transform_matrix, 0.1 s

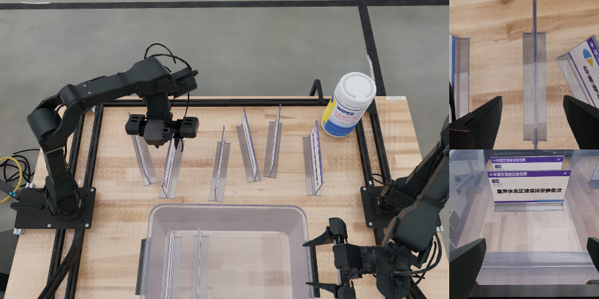R -188 -181 188, 2 88 -47, 100 -2 0, 80. L 138 172 155, -33 -4 -94, 11 99 -8, 49. Camera -312 16 1037, 44 0 -90, -1 -100 0
right matrix: 0.012 1.000 0.015 -0.188 0.472 -0.019 0.881 -0.181 0.882 -0.004 -0.472 0.188; gripper: 0.080
left matrix: -0.939 0.110 -0.326 0.138 0.130 0.991 -0.040 0.172 0.318 -0.080 -0.945 0.155; gripper: 0.049

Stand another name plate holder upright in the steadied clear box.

right matrix: -0.018 1.000 0.019 -0.187 0.508 -0.007 0.861 -0.183 0.861 0.025 -0.508 0.182
left matrix: -0.939 0.110 -0.327 0.142 0.129 0.991 -0.037 0.173 0.320 -0.077 -0.944 0.152; gripper: 0.050
